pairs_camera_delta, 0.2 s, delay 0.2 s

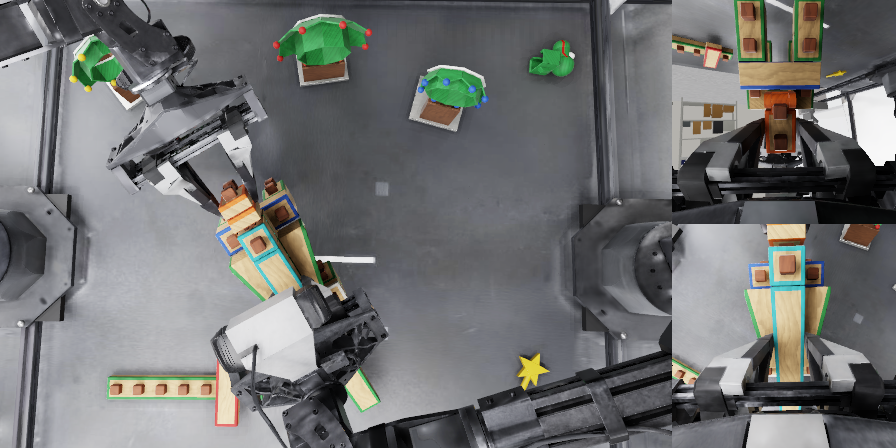R -50 75 519, -29 -52 81, 87 -49 -1, 31. L -107 -27 499, 41 72 56, 87 -50 1, 31. Camera 712, 1 -9 -100

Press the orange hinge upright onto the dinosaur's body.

R: position x=-6 y=-30 z=-12 rotation rx=+2.1 ry=-1.7 rz=+1.9 grip=-31 | L: position x=+4 y=+22 z=+1 rotation rx=-0.9 ry=+0.2 rz=+2.5 grip=-31
